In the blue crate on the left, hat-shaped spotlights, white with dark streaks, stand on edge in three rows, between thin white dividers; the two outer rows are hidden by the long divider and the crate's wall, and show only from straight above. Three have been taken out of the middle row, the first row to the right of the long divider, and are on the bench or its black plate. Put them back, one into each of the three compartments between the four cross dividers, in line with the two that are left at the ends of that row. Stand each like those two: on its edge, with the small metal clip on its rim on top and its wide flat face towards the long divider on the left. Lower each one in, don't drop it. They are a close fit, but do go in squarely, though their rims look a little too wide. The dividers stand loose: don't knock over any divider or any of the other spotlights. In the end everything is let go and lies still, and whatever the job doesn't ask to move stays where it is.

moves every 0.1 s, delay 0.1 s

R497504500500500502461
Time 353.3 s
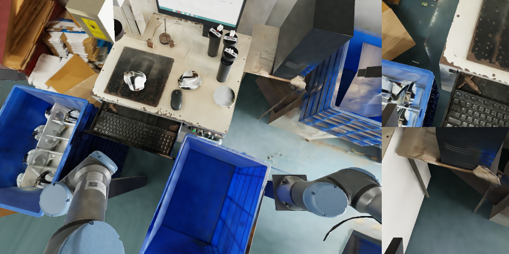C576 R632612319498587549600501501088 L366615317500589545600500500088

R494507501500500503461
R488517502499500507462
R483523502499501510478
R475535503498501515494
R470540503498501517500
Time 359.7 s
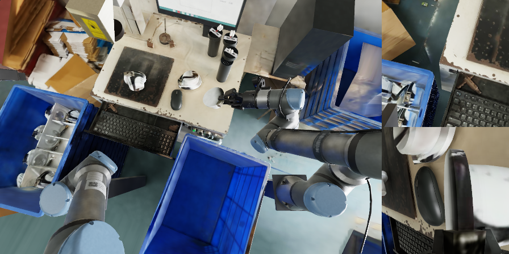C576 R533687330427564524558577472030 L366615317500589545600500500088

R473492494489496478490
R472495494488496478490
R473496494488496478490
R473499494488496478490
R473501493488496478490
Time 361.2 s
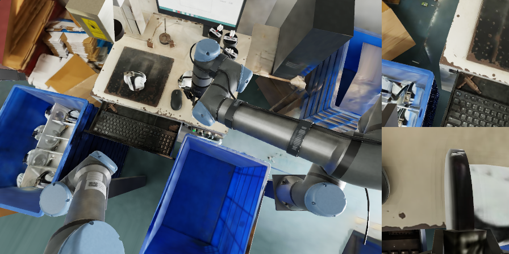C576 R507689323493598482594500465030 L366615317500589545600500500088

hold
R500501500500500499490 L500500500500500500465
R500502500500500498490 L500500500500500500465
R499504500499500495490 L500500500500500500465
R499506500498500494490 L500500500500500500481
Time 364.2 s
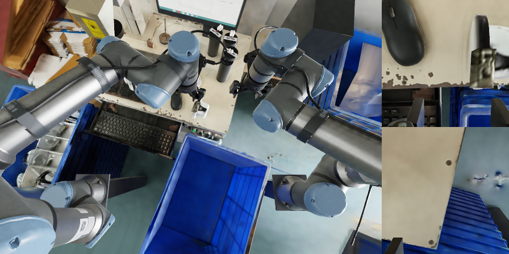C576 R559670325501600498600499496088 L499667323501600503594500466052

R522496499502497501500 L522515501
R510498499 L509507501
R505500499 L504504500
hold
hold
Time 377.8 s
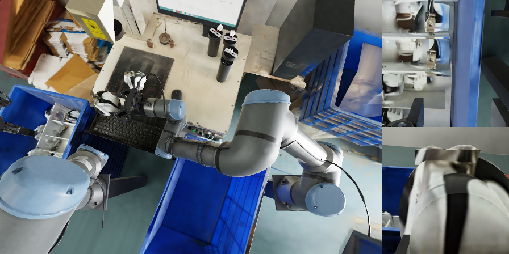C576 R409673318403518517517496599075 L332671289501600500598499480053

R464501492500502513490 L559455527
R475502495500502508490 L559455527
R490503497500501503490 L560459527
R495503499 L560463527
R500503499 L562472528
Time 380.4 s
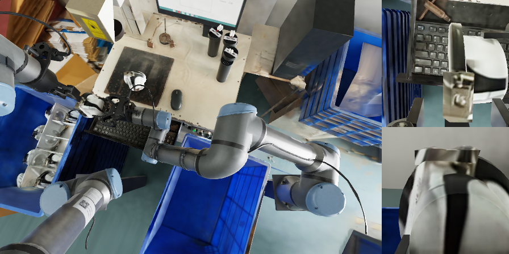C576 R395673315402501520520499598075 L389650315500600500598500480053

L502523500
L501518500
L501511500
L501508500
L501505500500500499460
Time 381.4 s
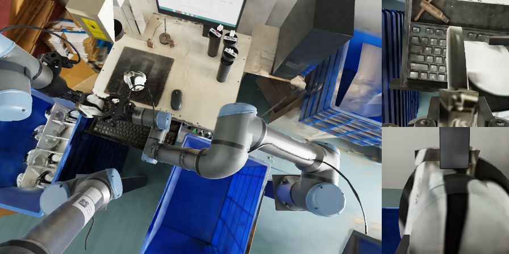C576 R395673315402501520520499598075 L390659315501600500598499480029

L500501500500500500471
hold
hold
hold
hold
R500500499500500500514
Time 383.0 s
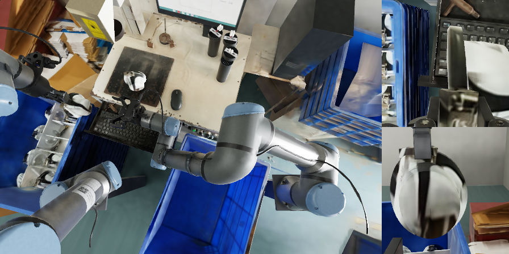C576 R408674317406505534534501594088 L370663316501600499598499480029

R537513523493532493500 L427519496
R536518525492535492500 L426523495501500501490
R535521524492535492500 L428526495
R534524522492534492500 L432532495
R532524521492534492500 L435536496
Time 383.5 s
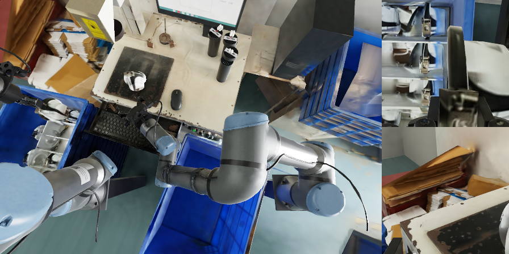C576 R425682328437522574577504564088 L337673314500600500598500480029

R526521517494528494500 L439544496
R521517514495524495500 L441548496
R514512509497515497500 L442551496
R510508506497511498500 L442550496500500501490
R504502502499504499500 L447553496
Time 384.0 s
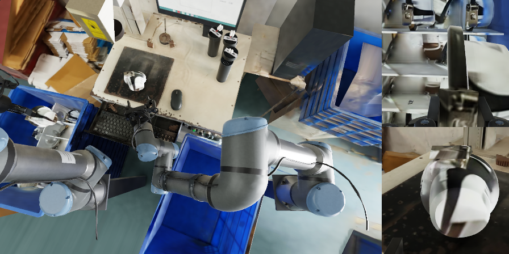C576 R435692335472533590595500530088 L309693313500600500598500480029

L451555497
L460561498
L467563498
L479559498
L486552499
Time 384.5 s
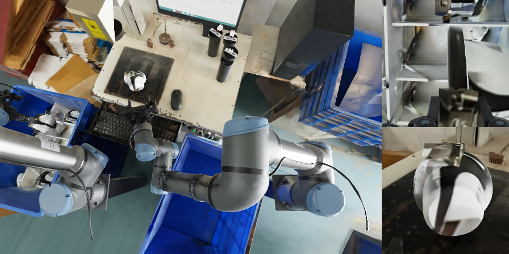C576 R436692335474534590596500528088 L290720311499600500598500480029

L492536500
L495525500
L497511500
L499504500
hold
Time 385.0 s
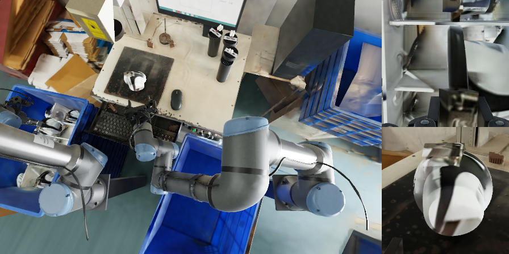C576 R436692335474534590596499528088 L287733311500600500598500480029

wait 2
R498501505 L499502500
R496503510 L499505501
R492509523 L499513501
R490515532 L499519501
R489516537 L499526500
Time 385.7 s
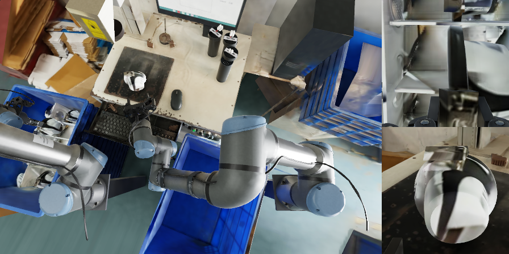C576 R434693340474534591596500528088 L287736311499600500598501480029

R489516535 L500530500
R491514530 L500533500
R493512526 L501534500
R496511521 L500533500
R496510519 L500533501
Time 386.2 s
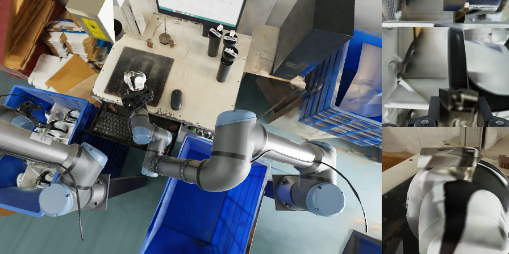C576 R429698354474534591596500528088 L287750311499600500598501480029

R497508514 L500533501
R498506510 L500533500
R500505505499501500460 L500529500
R500504503499501500460 L500525500
R501503501500501500460 L500519501
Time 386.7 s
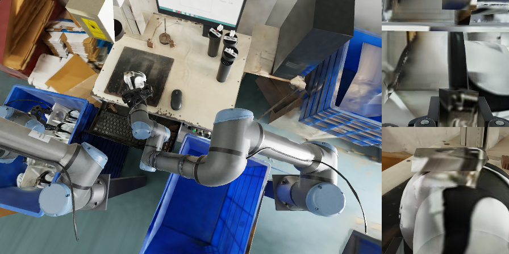C576 R428700359474534590596500527082 L287764311499600500598501480029

R501502501500500500460 L500515501
R501502501500500500460 L499509500
R500502500500500500460 L500505500
L500502500501500500524
L500502501501500500524
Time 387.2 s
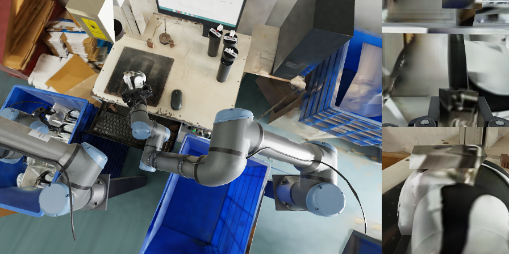C576 R428700359475534591596500527076 L287768311499600500598501480029

R501502501 L500502500500500500524
R501502501 L501502500500500500517
L501501500500500500505
hold
hold
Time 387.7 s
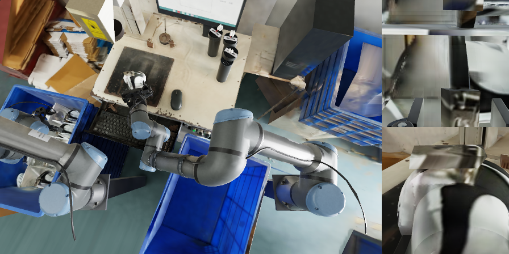C576 R428700359475534591596500527076 L286769311499600501598501480052

hold
R500499500 L500497499
R500497500 L500492499
R500490499 L500479500
R499484499500499500490 L500470501
R495477493500495500490 L500454501
R490476488500491500490 L500445500
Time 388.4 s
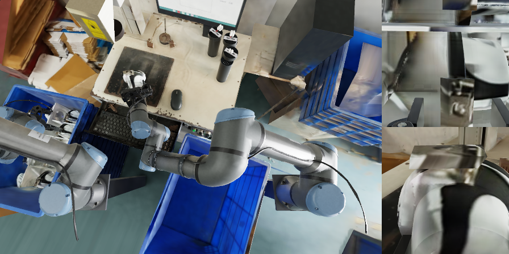C576 R428697359474534590596500528076 L287761311500600501598501480052

R484474479500485500490 L500433501
R479475473500481500490 L500430501
R474477465500476500490 L506429501
R471479461500474500490 L512432501
R469479458500472500490 L523435501
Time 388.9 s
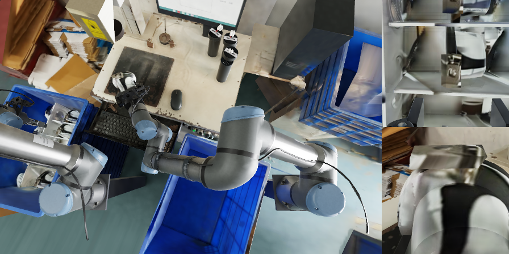C576 R420688348451534580585499553076 L288732311500600501598501480052

R469479458501471501490 L530438501
R469479459501471501490 L541442501
R470479460500471501490 L547444502
R471479460500472500490 L551446502
R472479461500473500490 L550446502
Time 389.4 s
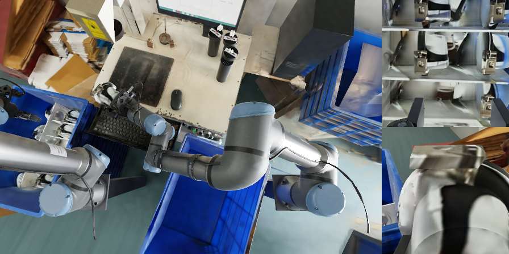C576 R405680329420534550553499585076 L305704312500600501598501480052

R476481467501477500490 L551446502
R480484472500481500490 L551446502
R487488482500487501490 L552447502
R491491487500491501490 L552447502
R496496495500496500490 L554449502499500500500
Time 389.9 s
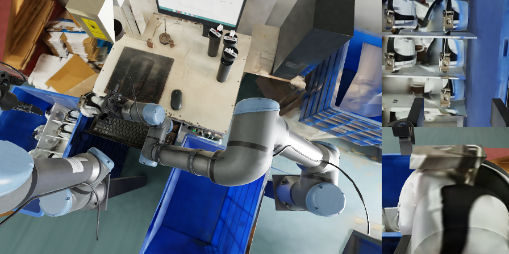C576 R396674316409534522524499597076 L328680312500600501598500480052

R498499497 L555450502
L557452502
R500498500 L558452502
R500498500 L559456502
R500498500 L561459502
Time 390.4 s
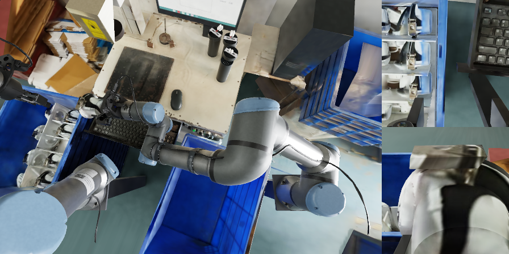C576 R395673315408534520521499598076 L354658313500600500598500480052

R500498500 L563467502
R500498500 L563472503
L556483502
L549489502
L534495501
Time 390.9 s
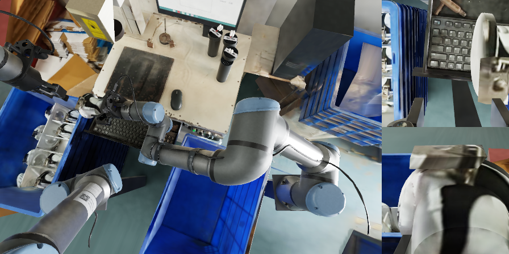C576 R395673315408534520521499598076 L382646314500600500598500480052

L523496501
L510499500
L504499500
hold
hold
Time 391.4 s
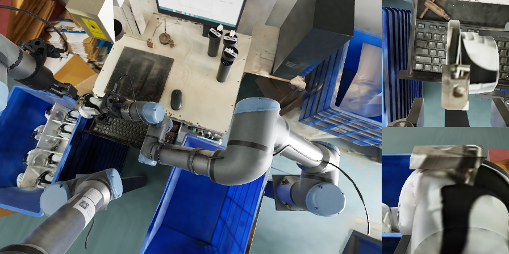C576 R395673315408534520521499598076 L390645314500600500598500480052

L500504501
L500509501
L501520502
L501527501500501500500
L501530501
L501529501
L501523501
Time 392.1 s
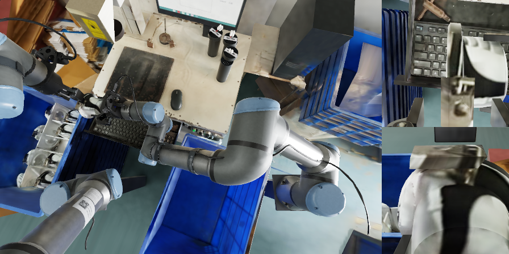C576 R395673315408534520521499598076 L390655315500600500598500479052

L501518500
L500510500
L500507500
L500503500500500500460
L500502500500500500460
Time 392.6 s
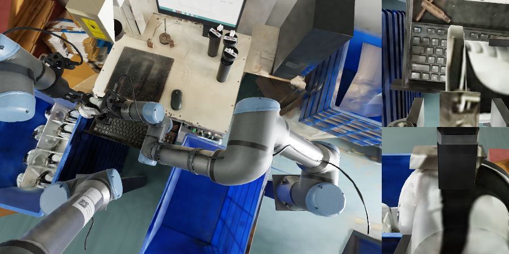C576 R395673315408534520521499598076 L390661315500600500598500479052

L500501500500500500460
L500501500500500500464
L500500500500500500471
L500500500500500500471
R500500500500500500514 L500500500500500500471
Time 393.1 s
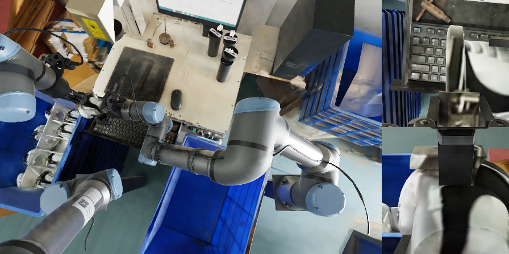C576 R395673315408534520521499598076 L390661315500600500598500479029

R500500500500500500512
R502499499500500500512 L497500500
R505499499500500500507 L495500501
R510497498 L487501502
R514496497 L482501503
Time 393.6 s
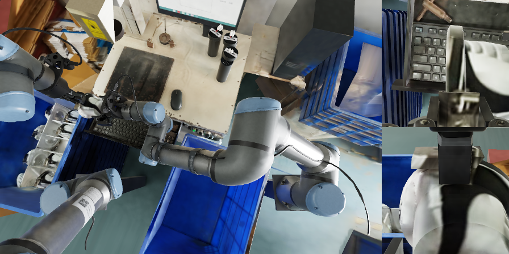C576 R396672315408534520521499598088 L389661315500600500598500479029

R523490495 L468503501
R530486493 L459504497
R537480492 L446508491
R539476492 L441510487
R537476492 L435513483
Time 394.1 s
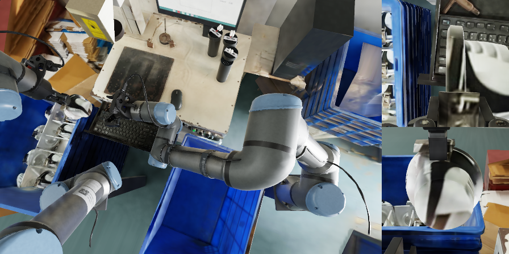C576 R409666312408534520521499598088 L371663314500600500598500479029

R533478493 L432513481
R523485495 L430515479
R516490497 L431516479
R507497498 L433522480
R503500499 L435526481
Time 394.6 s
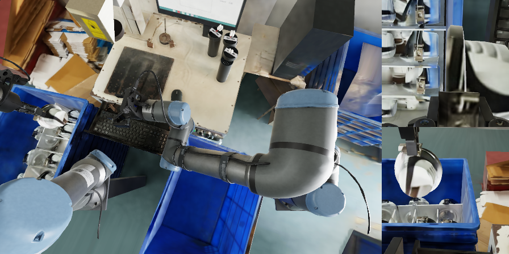C576 R420657310408534520521499598088 L340670305500600500598500479029

L438535481
L440540482
L443545483
L444547483
L445548483
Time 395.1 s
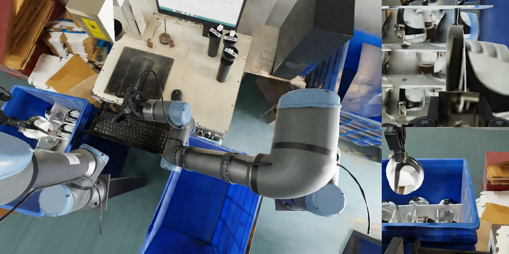C576 R421657310408534520521499598088 L312687297500600500598500479029

L444549483
L449552485
L452554486
L463559489
L468561491
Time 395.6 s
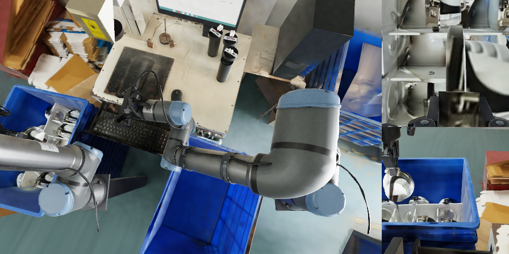C576 R421657310408534520521499598088 L289711289500600500598500479029

L480557495
L486551496
L492535498
L495525498
L497510500
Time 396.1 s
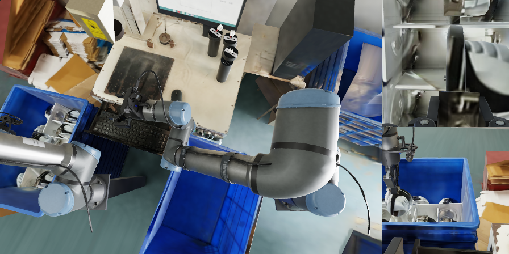C576 R421657310408534520521499598088 L281734287500600500598500479029

L498504501
hold
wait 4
L500502500
L501505500
L500512500
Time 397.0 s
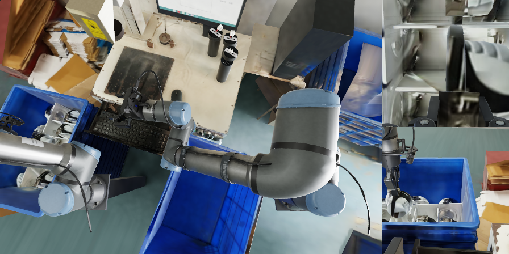C576 R421657310408534520521499598088 L280736287500600500598500479029

L501518499
L501525499
L501529499
L501532499
L501533500
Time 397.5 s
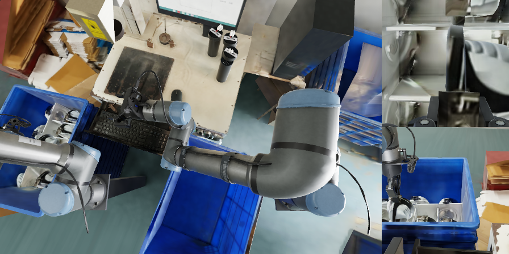C576 R421657310408534520521499598088 L281745287500600500598500479029

L500533500
L499533500
L500532500
L500532500
L500528499
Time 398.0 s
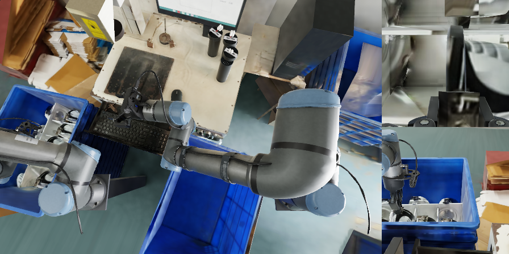C576 R421657310408534520521499598088 L281760287500600500598500479029

L500525500
L500518500
L500514500
L500508500
L500505500
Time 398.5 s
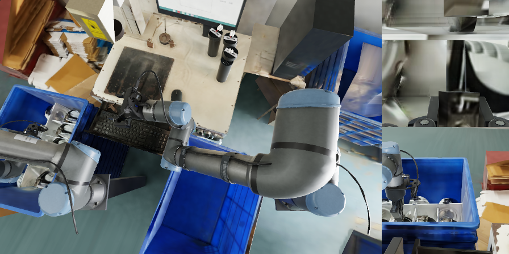C576 R421657310408534520521499598088 L281770287500600500598500479029

L500502500500500500524
L500501500500500500524
L500501500500500500524
L500501500500500500517
L500500500500500500505
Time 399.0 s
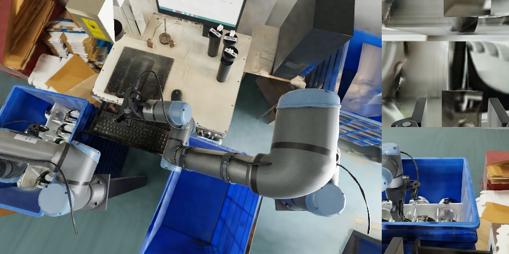C576 R421657310408534520521499598088 L281770287500600500598500479050

hold
hold
L500494500
L500489500
L500472500
L500460500
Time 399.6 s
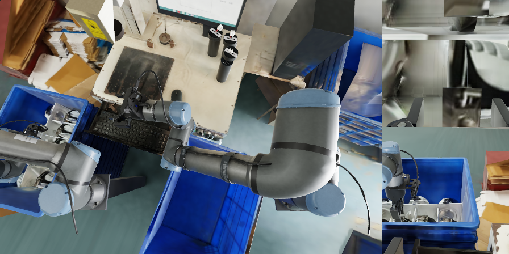C576 R421657310408534520521499598088 L281768287500600500598500479053

L500442500
L500434500
L500426500
L500424500
L500423499
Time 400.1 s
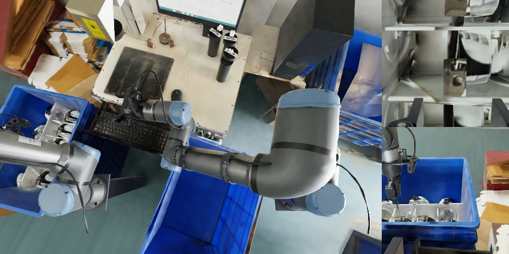C576 R421657310408534520521499598088 L281741287500600500598500479053

L500423500
L499429500
L499435500
L499454499
L499468500
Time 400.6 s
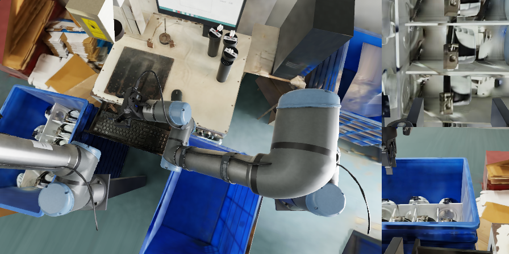C576 R421657310408534520521499598088 L281709287500600500598500479053

L500486499
L499493500
hold
hold
hold
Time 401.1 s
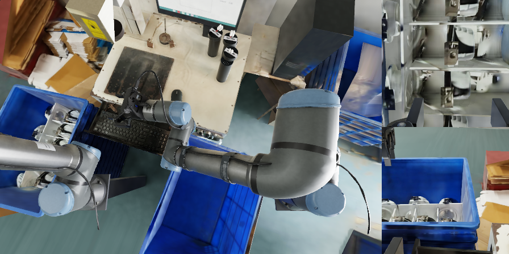C576 R421657310408534520521499598088 L281703287500600500598500479053

hold
hold
hold
hold
hold
